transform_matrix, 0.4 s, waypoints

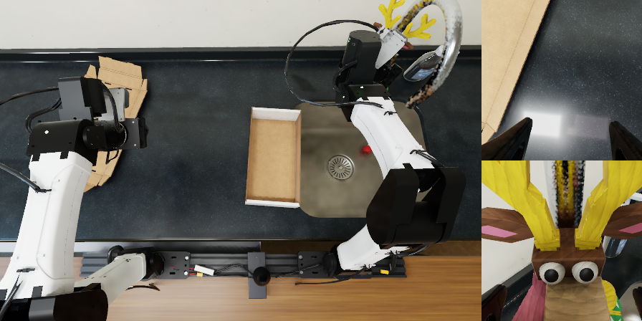R 527 -342 208, 70 -60 -39, -66 -75 -2, 90. L 326 272 191, 42 0 -91, 1 -100 0, 60. Camera 90 1 780, 26 1 -96, 0 -100 -1
right matrix: 0.279 -0.660 0.697 0.527 -0.270 -0.751 -0.603 -0.342 0.922 -0.021 -0.388 0.208; gripper: 0.090
left matrix: 0.909 0.007 0.416 0.326 0.007 -1.000 0.002 0.272 0.416 0.002 -0.909 0.191; gripper: 0.060

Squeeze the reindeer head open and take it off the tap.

right matrix: 0.286 -0.656 0.699 0.528 -0.268 -0.755 -0.599 -0.341 0.920 -0.016 -0.392 0.205; gripper: 0.089
left matrix: 0.909 0.007 0.417 0.326 0.007 -1.000 0.002 0.272 0.417 0.001 -0.909 0.191
